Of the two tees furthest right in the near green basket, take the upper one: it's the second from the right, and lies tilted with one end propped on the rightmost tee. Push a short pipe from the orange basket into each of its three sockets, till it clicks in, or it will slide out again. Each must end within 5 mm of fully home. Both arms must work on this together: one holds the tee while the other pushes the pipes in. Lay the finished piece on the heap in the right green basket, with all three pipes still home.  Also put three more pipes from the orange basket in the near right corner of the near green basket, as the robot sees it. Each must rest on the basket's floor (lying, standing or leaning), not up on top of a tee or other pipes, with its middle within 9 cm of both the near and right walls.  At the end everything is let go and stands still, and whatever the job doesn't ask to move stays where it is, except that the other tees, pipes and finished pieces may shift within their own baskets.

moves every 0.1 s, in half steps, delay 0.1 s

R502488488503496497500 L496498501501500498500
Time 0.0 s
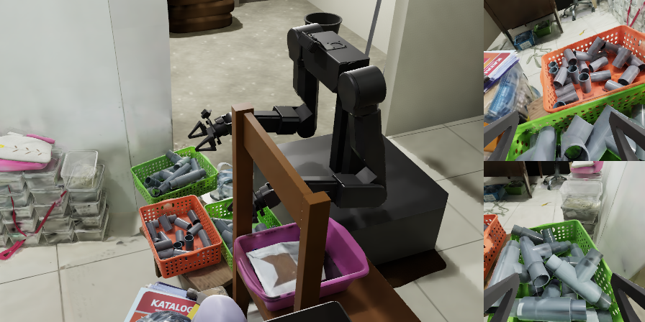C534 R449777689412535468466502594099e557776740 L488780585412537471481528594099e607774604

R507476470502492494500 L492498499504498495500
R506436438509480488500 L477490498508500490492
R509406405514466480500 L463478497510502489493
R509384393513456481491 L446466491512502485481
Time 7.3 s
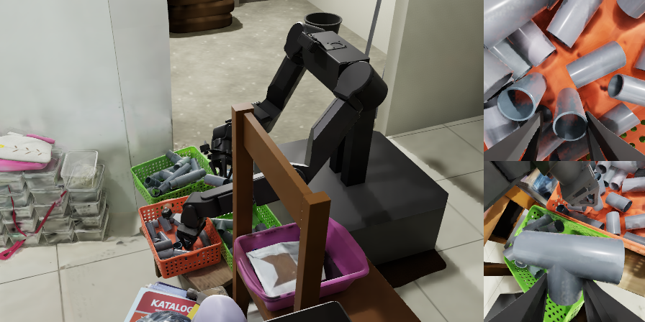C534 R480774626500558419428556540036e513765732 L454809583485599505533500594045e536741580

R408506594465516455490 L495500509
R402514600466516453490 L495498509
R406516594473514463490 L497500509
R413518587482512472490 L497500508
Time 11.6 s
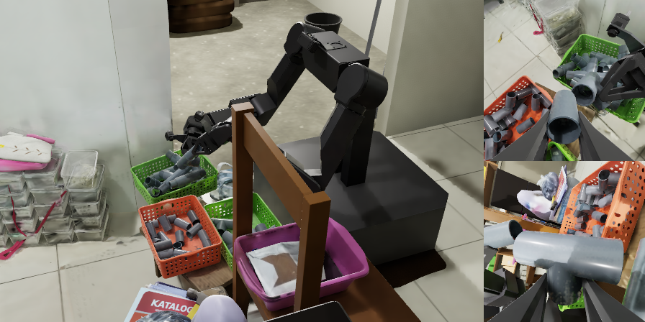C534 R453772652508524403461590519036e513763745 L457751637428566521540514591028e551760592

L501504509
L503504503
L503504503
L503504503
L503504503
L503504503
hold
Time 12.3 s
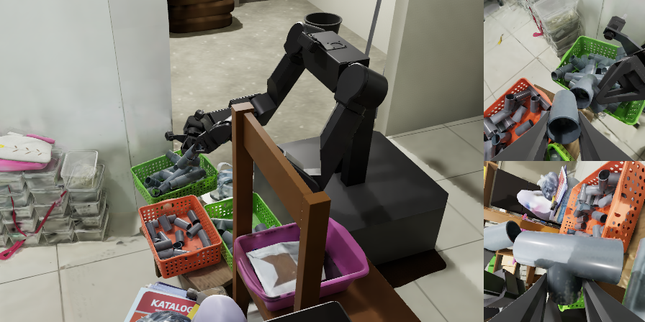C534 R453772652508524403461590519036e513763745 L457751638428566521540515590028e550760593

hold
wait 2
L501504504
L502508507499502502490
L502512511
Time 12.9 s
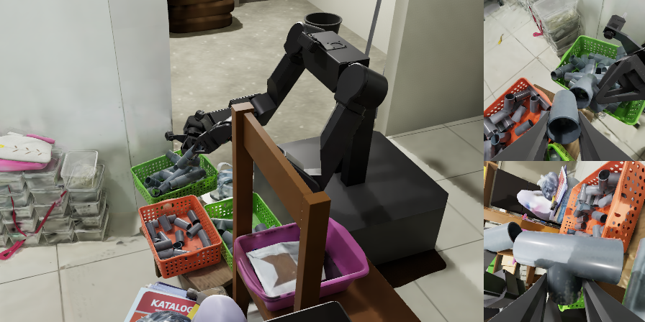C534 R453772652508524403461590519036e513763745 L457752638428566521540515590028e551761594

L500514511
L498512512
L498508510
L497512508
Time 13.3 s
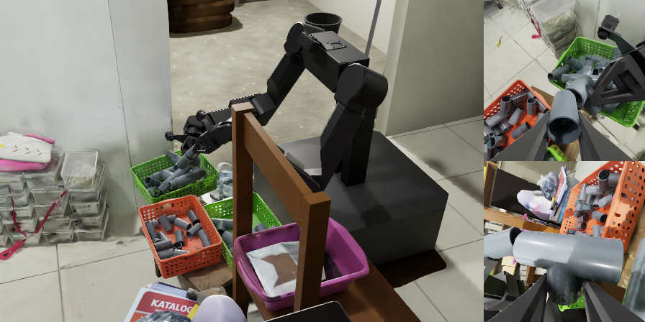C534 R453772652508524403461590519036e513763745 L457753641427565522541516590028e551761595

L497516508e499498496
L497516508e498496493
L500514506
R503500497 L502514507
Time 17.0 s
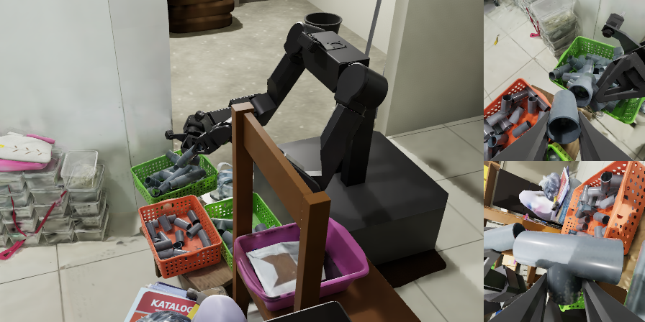C534 R453771652508523403460590518036e513763745 L457751638428565524542513590028e550758588

R496506505 L503502499
R499504504 L498500499
R499504504 L498498499
R499504502 L498498499
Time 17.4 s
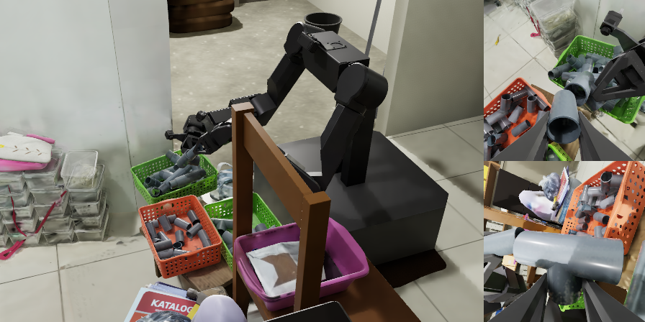C534 R453771652508523403460590518036e513763745 L458752639428565523541514590028e550757588

L497498497
L496498494
L496498492
L496498492
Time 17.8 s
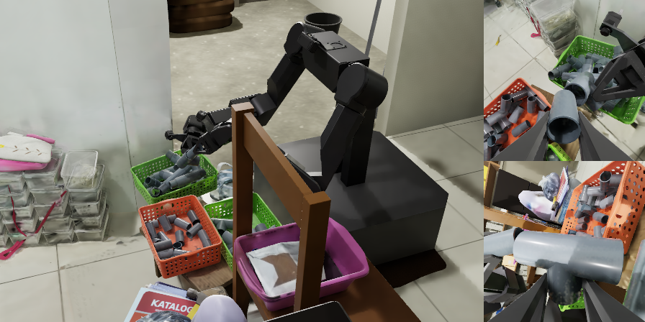C534 R453772652508523403461590518036e513763745 L458752639428565523541514590028e550757588

L498498493
L498498493
L499498496
L499500496
hold
L494494498
L491488501498498499490
L487482500
L489486500497498501490
L493500508
L496510511e492494497
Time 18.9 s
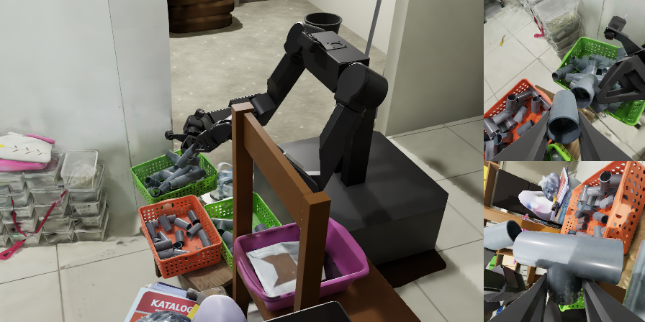C534 R453772652508523403461590518036e513763745 L457750638427565520540516590028e548756587

L498512510e493492495
L499512508
L497510503
L498514506
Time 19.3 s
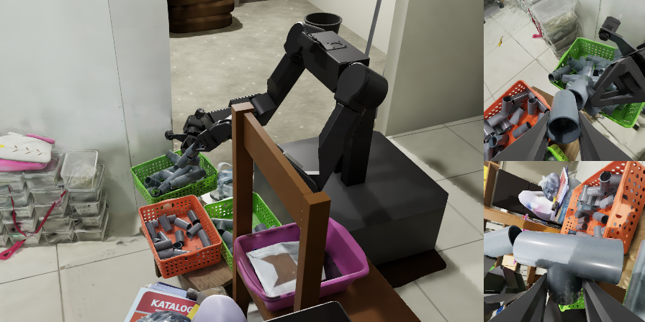C534 R453772652508523403461590518036e513763745 L457751641427565521540516590028e548756588

L499514504
L498514506
L497516508
L498514510
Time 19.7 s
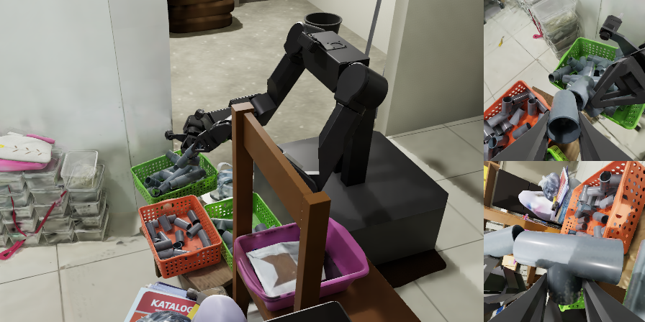C534 R453772652508523403461590518036e513763745 L456752641427565520540517590028e548756588

L501514515
L505514517e496500505
L505514515e497498501
L506514517
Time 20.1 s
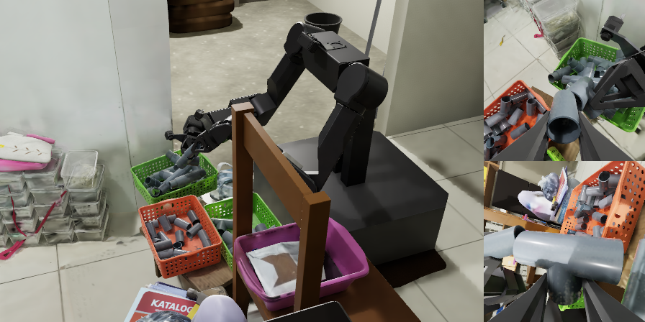C534 R453772653508524403461590519036e513763745 L456753643426565519538516591028e547756588

R501496496 L505508515501504496490
R501496496 L504506508506508494490
R501496496 L497504501509510493490
R501496496 L493504489512510491490
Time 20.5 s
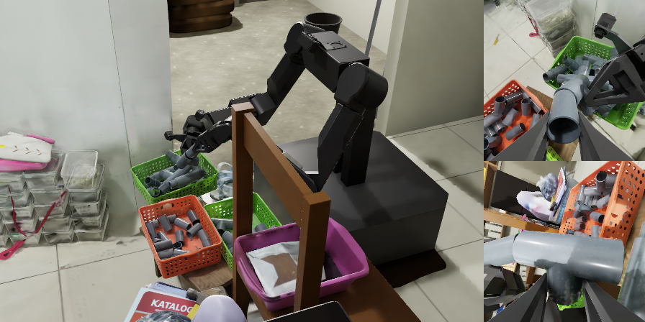C534 R452773654508524403462590520036e513762745 L457755644429566523542513590028e547756588

R501496496 L493502489506506494490
R501496496 L491502490511508493490
R501496496 L488504491516514491490
R501496496 L486504491516512491490
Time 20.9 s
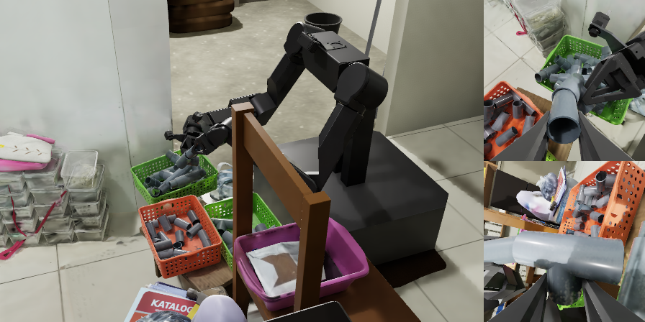C534 R452773654508524403461590520036e513762745 L456755644434567534549504587028e547754586

R501498496 L486506486514510490490
R501498496 L486508486514510490490
R501498496 L484506486514510490490
L484510490512506491490
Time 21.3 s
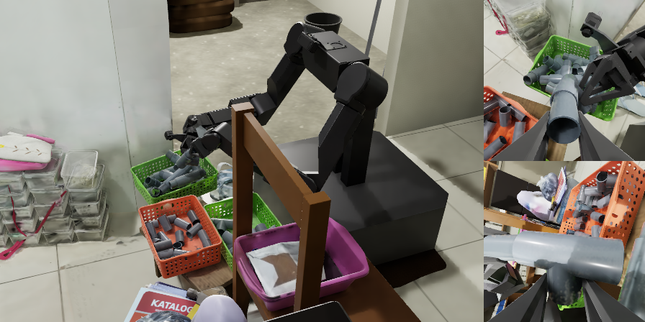C534 R453773653508524403461590519036e513762745 L455756643442567547558493581028e546752583

L485510495506502496490
L485512499506502496490
L489508496506500496490
L488506498504500495490
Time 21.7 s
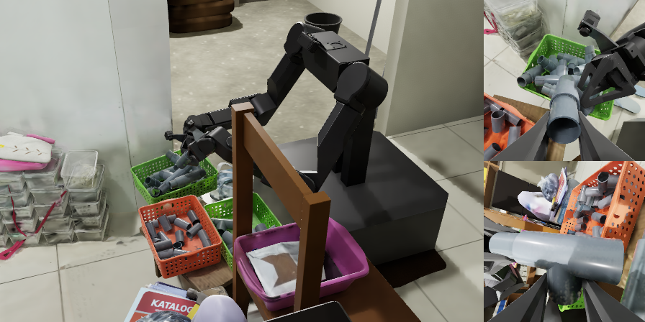C534 R453772653507524403461590519036e513763745 L453758643446567552561488578028e545750583

L489508502506502496490
L488512504506502496490
L488510504506500496490
L491512507504498499490
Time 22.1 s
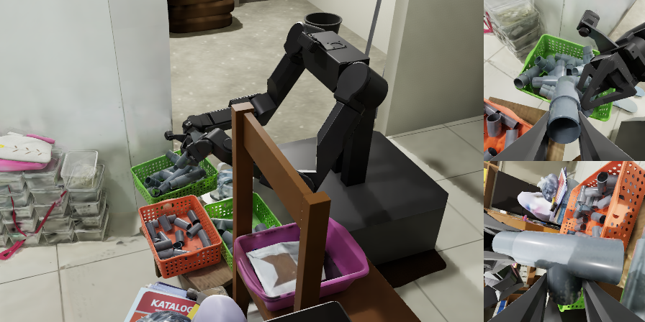C534 R452772653507524403462590519036e513763745 L452759644448566554562486577028e544750583

L494514506503494503490
R504498499 L497518508502494505490
R507500498 L497518508502494505490
R508496495 L495516507496494499490
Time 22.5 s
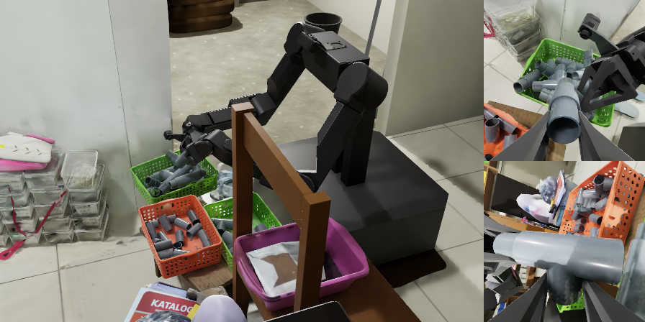C534 R451773654506524403462590520036e513762745 L451760645445563555562487578028e544751584

R508496495 L492516510489492494490
R509492493 L490518509491498490490
R510490491 L500500500500500500490
R511488487 L500500500500500500490
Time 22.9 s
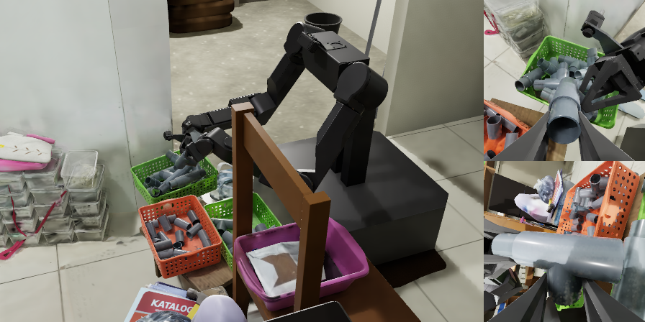C534 R451774655506525403463590521036e513762746 L451761646444566550560490580028e543751586

R511488487
R513488488
R513490488
R513490488
R511490487 L499504504496500494490
R513490488 L496506505491500490490
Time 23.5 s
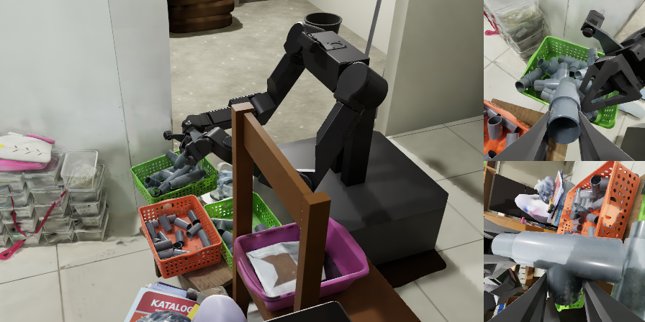C534 R451774655506525403463590521036e513762746 L451761646445567550560490580028e543751586

R511490487 L495512507495494502490
R511490487 L493516508502490513490
R516492487 L497520508512498509490
R516492485497494501490 L499522504519506501490
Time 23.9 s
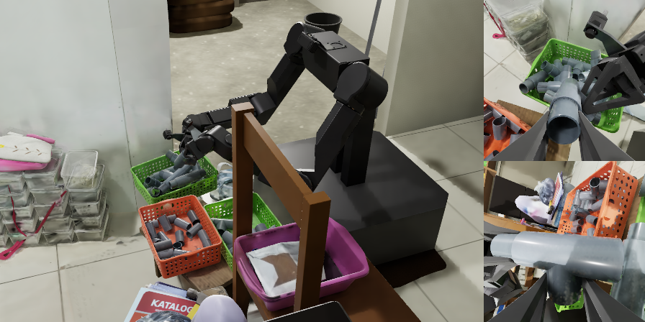C534 R450773656504525403463590521036e513762746 L450760647440565547558494581029e543751586

R518490481497494501490 L495522496511508487490
R518492481 L493520495499508478490
R513488481 L492518499492498486490
R512486485 L494516504489490496490
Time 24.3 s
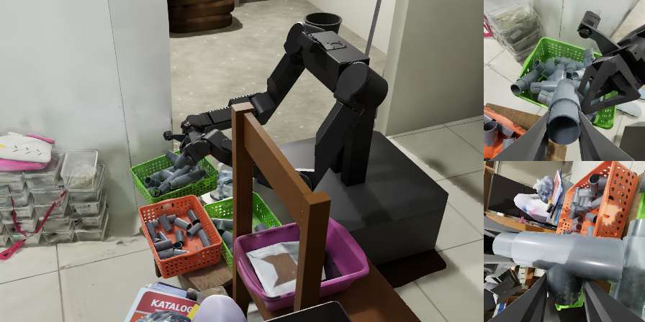C534 R450774655505525403463590522036e513762746 L449762647447566553562488577029e542750585

R516486485497494503490 L500514506495492502490
R517488483497494503490 L501514503503498503490
R519488483497492503490 L502516501
R519488483497492501490 L502518501
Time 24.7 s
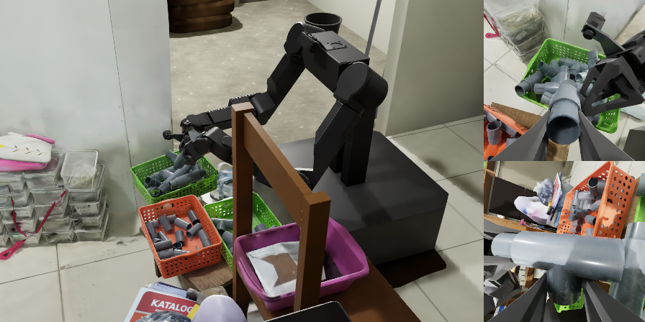C534 R450774656504525403463590522036e513762746 L449761648444566550560491579029e542750586

R519488483497494501490 L502518501
R517488483497494503490 L502516501
R517488483497494503490 L502516501
R517488483497494503490 L502516501
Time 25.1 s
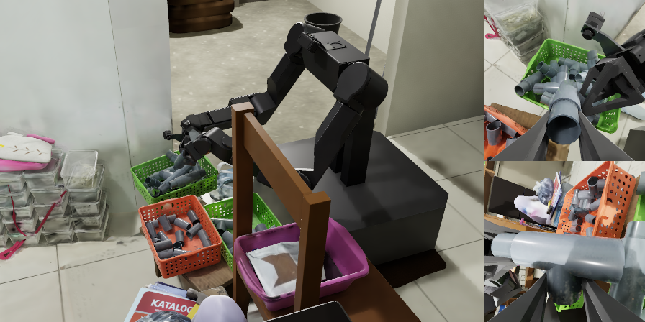C534 R450774656504525403464591522036e513762746 L449761648443565550560491579029e542751586

R517488483497494503490 L502516501
R517488483497494503490 L502516501
R517488483497494503490 L512500491498494499490
R517488483497494503490 L519482482497492503490
R517490483497494501490 L518484485499496504518
R511496487 L512494491501498503518
R506502496 L504502499502500501516
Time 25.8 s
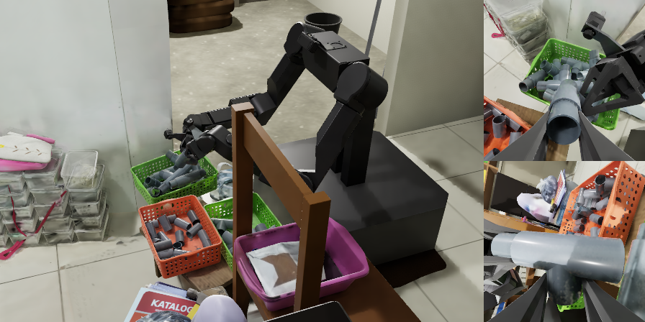C534 R452772654507524403462590520036e513762745 L451759646441566547558493581035e544751585

L505502504
L504502501
L504502501
L504504501
L514490492498502499500
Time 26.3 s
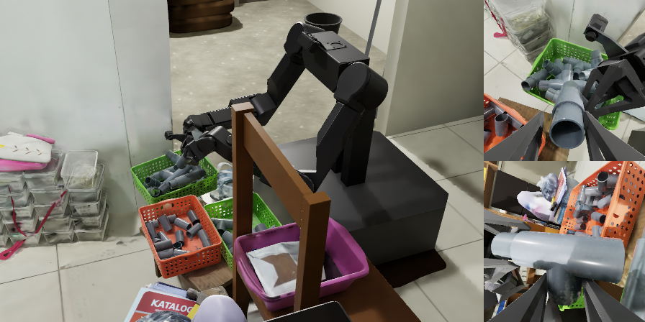C534 R453772653507524403461590520036e513763745 L451759645441565547557493582043e544751585

L523476483
L538450459489508502500
R497502503 L552434434478514503500
L533470399466520505500
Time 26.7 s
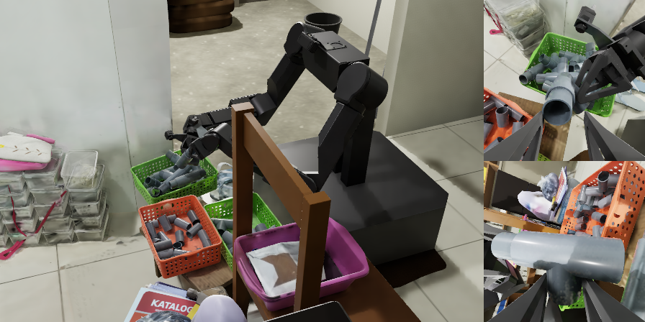C534 R453772653508524403462590519036e513763745 L458757642445570546561496579043e546750581

L508504390463524508500
R497498501500506506490 L487564383454526503500
R496492499498510510490 L479608384446528495500
R500480494496518524490 L468622384443526492500
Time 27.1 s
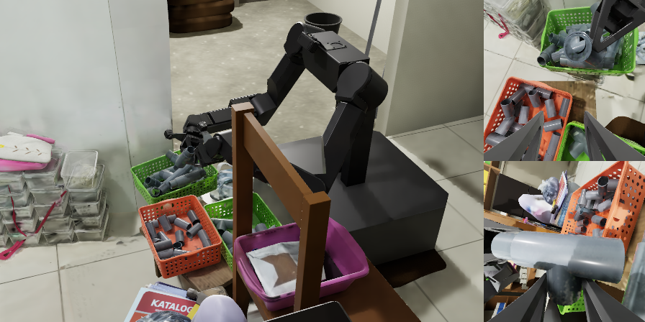C534 R452771652504523403460590519036e514763745 L461761624450578537577520561043e549740567

R502476490491528535490 L464616389444528495500
R504464489486530539490 L465616391449526494500
R505458487482530543490 L466618394451522493500
R500454487480528544490 L470606406462516494500
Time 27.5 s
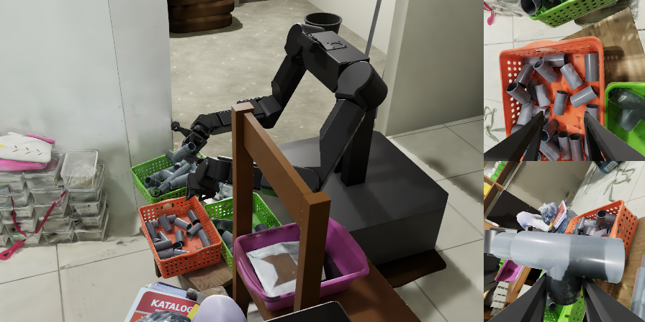C534 R450764650476512403440576524036e521767744 L455788601456589512588540526043e542731565

R500458487478528543490 L472592424472512494500
R499468491481524536490 L479560448482506496500
R500474494481518529490 L483536460492498497500
R499486497489512519490 L486508474
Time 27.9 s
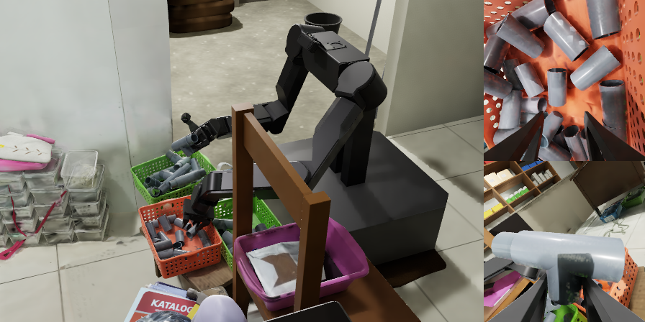C534 R450756647462490408425562524036e527770740 L453802593459591505591540515043e537728567

R496500501495508509490 L490498481
R495510502 L488490491
R497516503 L488490491
R497516503 L488490491
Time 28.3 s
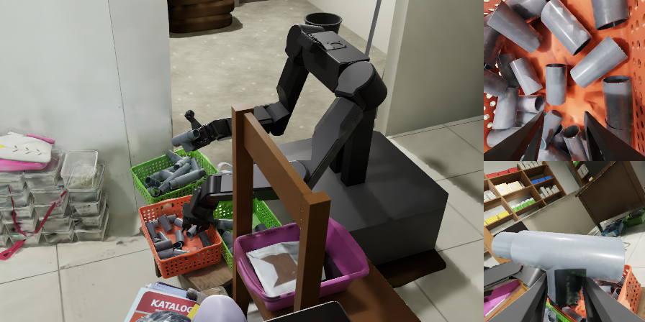C534 R450752646460481410421557524036e528771738 L452804591460591504591539516043e536727568

R497514503 L488490493
R497514503 L491492497
R497514503 L496496499
R499512504
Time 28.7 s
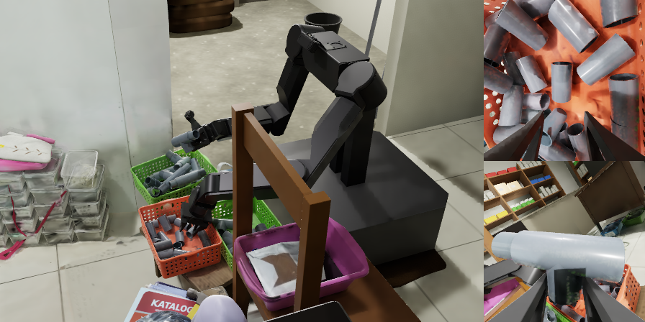C534 R450753647459482411421557525036e528771738 L451802590459591503590540516043e536727568

R499508502
hold
hold
hold
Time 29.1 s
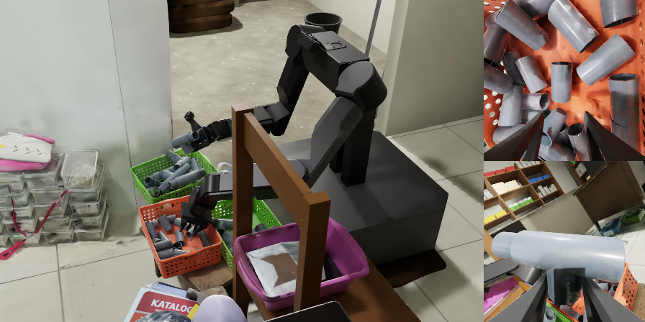C534 R450754647459483411422557525036e528771738 L451802590459591503590540516043e535727569

hold
L496508501
L491516501
L480536503498500499492
L469548508498500499492
L475552506497498497494
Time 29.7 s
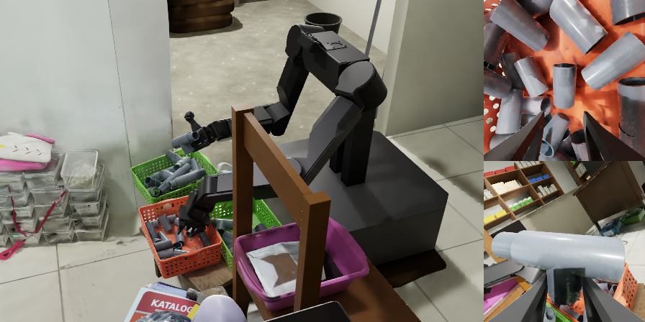C534 R450754647459483411422557525036e528771738 L448807590458591503590541515039e532727572

L481548499
L491534488
L497522484
L500510489
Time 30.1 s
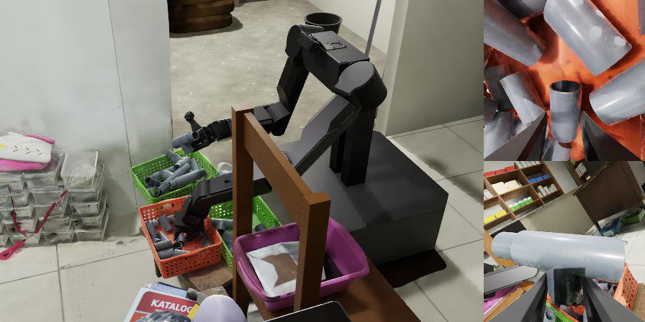C534 R450754647459483411422557525036e528771738 L444815591459591502590540516036e525727581

hold
L499500504
L498500506
L498500506
L499500504
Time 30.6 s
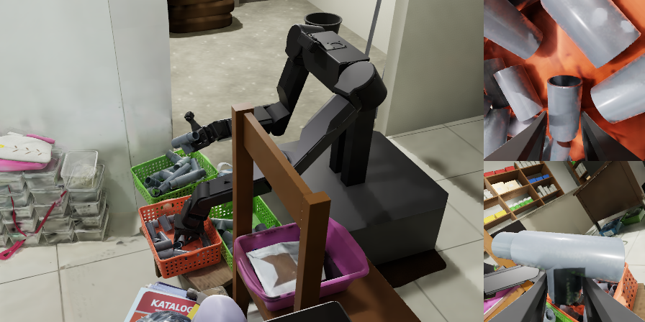C534 R450754647459483411422557525036e528771738 L444815591460591502590540516036e525727581

hold
hold
hold
L501500498500500500464
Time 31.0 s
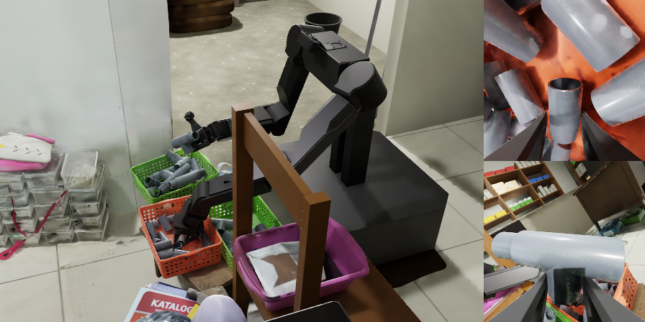C534 R450754647459483411422557525036e528771738 L444815591459591502590540516036e525727581

L501500498500500500464
L501500498500500500472
L501500498500500500472
L501500498500500500472
R502498501499500508490 L511484493504500499490
R504498499501502515490 L521468490506500500490
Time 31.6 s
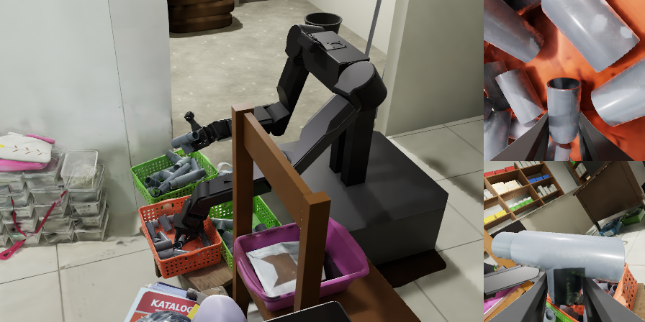C534 R450754647459482411421556525036e528771738 L444815591460591502591540515029e526727580

R506498502502502529490 L530424498529496498490
R509494503499502544490 L540394508551492493490
R507500505499498542490 L530390530559492496490
R499500508502494537490 L521400548561492497490
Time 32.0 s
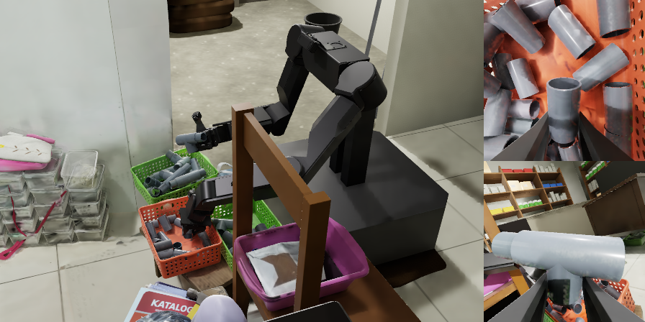C534 R453753646464471411410536525036e528771738 L452802591465591521592528528029e533725569

R493492508503494527490 L514422573562492493490
R491492507503494516490 L506434587563492491490
R497496501503496510490 L508458590564492489490
R496500501 L506474589564490487490
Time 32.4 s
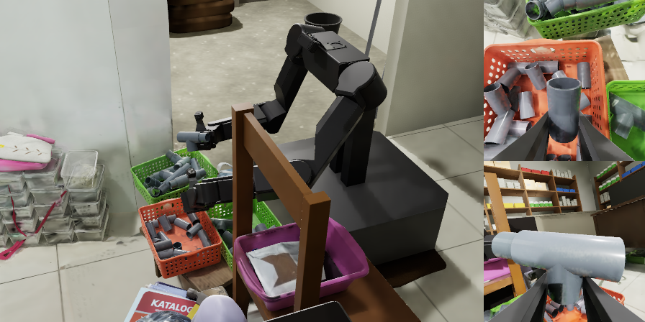C534 R453752648472465411405521522036e524769740 L454785604467576556591508542029e538726565

R496498501 L506484589566488483490
R496496501 L503488591563488485490
R496496501 L502484605563488485490
R497496501 L506480617564490483490
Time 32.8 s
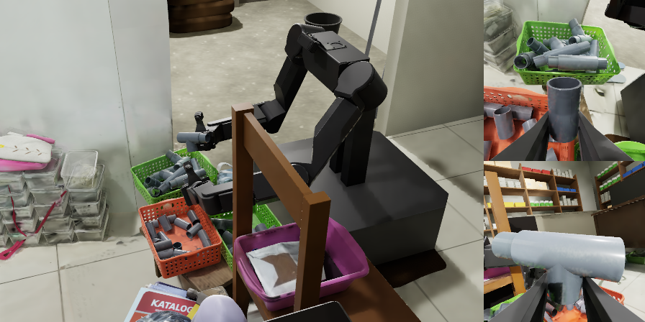C534 R453753648472465410405520522036e523769740 L454777625467542585586476545029e537735573

R496496501 L510474608545496489490
R497496501 L512468590525498494490
L513452558514502503490
L515450535506504506490
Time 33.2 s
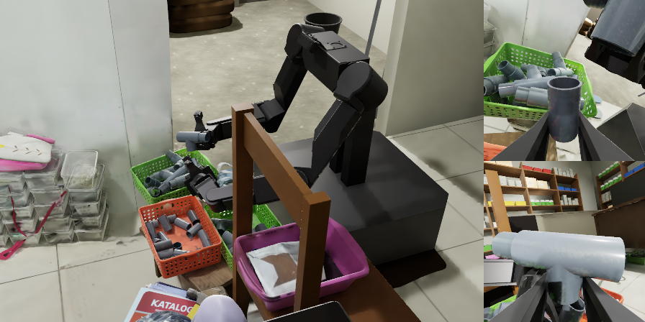C534 R453752648473466410404519522036e523769740 L455774641467527591582461541028e539742579

L508466514505500504490
L511484504
L508498496
L505496498
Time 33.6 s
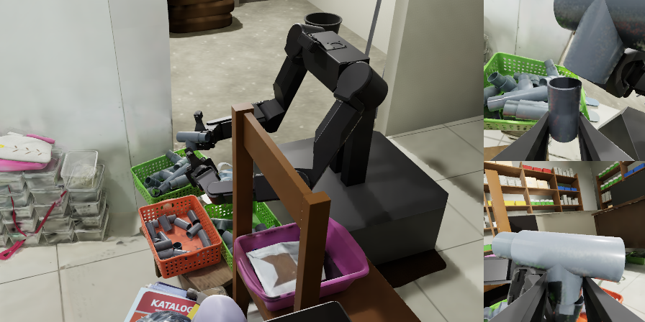C534 R453752648473466410404519522036e522769741 L456769644468526591584463540028e540744579

L505494498
L505494498
L505498498
hold
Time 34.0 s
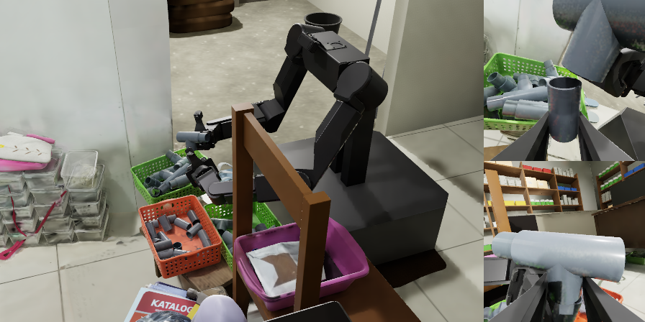C534 R453752648473466410404519522036e522769741 L456769644467525591584462540028e541744579

hold
hold
hold
hold
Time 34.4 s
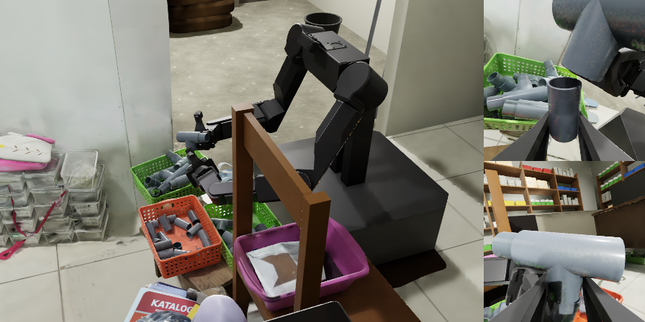C534 R453752648473466410404519522036e522769741 L456769644467524591584462540028e541744579

hold
L497496503
L494490506499502502490
L493486508
L490486509497502503490
L495484509
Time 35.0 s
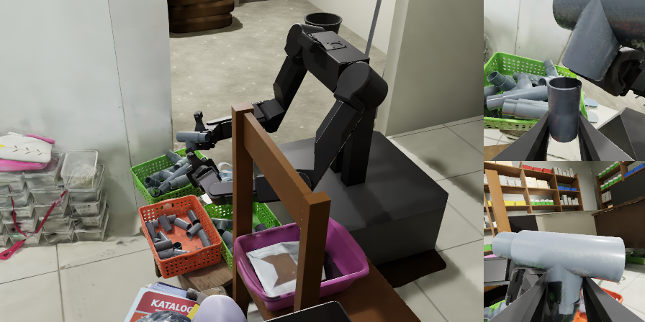C534 R453752648473466410404519522036e522769741 L457769644467524591583462540028e541744579

L502482507
L505480510
L507482509
L504488506
